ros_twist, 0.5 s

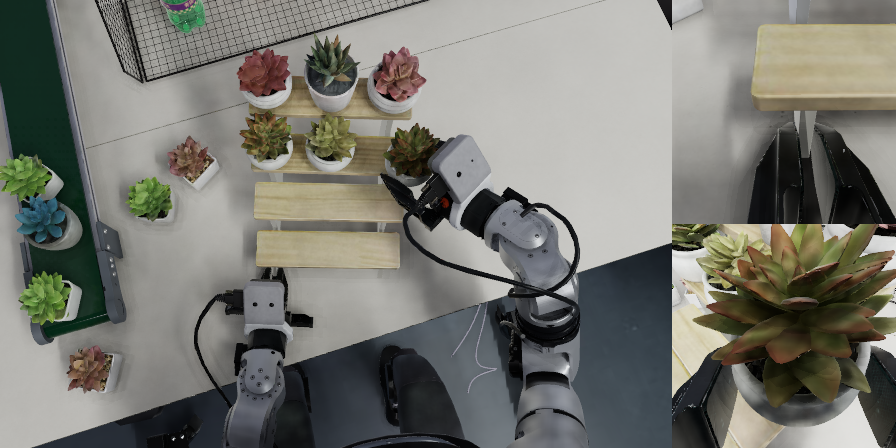R 361 -85 173, 73 58 -36, 62 -79 0, 58. L 280 96 10, 89 -15 -43, -17 -99 -1, 8. Camera 144 29 825, 23 -3 -97, -14 -99 0

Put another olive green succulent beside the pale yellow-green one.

right_twist: {linear: {x: 0.001, y: -0.004, z: 0.000}, angular: {x: 0.00, y: 0.00, z: 0.00}}
right_gripper: {position: 0.017}
left_twist: {linear: {x: 0.000, y: 0.000, z: 0.000}, angular: {x: 0.00, y: 0.00, z: 0.00}}
left_gripper: {position: 0.000}
